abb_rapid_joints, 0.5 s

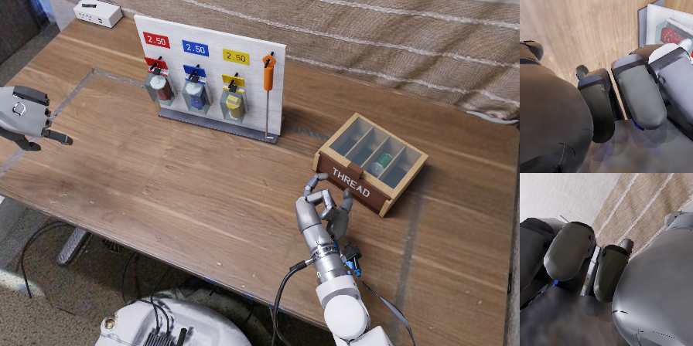R joints -26 -74 -81 -85 -140 -56 11, 576 -331 148, 96 -27 0, -26 -94 -23, 44, tips -17 -139 237, -14 -189 237, 4 -138 136, 28 -137 128, 37 -151 114. L joints 54 71 -3 -104 50 -62 -16, 446 289 184, 28 20 -94, 57 -82 0, 43, tips -58 142 222, -55 193 223, -24 140 125, -1 144 121, 16 150 113. Camera 84 -330 901, 52 18 -84, 33 -94 0
T_ROB_R: MoveAbsJ [-25.9,-73.8,-81.2,-85.1,-140.3,-56.3,11.1], vmax, fine, tool0;
T_ROB_R: g_MoveTo 44.2;
T_ROB_R: Set_thumb [-16.7,-139.2,237.5];
T_ROB_R: Set_index [-13.8,-189.0,237.0];
T_ROB_R: Set_middle [3.6,-138.4,135.8];
T_ROB_R: Set_ring [28.3,-136.7,127.7];
T_ROB_R: Set_little [36.5,-150.9,113.9];
T_ROB_L: MoveAbsJ [53.8,71.0,-2.9,-104.4,49.7,-62.4,-16.1], vmax, fine, tool0;
T_ROB_L: g_MoveTo 42.6;
T_ROB_L: Set_thumb [-58.1,142.3,222.4];
T_ROB_L: Set_index [-55.3,192.6,223.2];
T_ROB_L: Set_middle [-24.3,140.5,124.7];
T_ROB_L: Set_ring [-0.7,144.2,121.2];
T_ROB_L: Set_little [16.1,150.3,113.3];

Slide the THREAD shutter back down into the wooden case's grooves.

Stop;
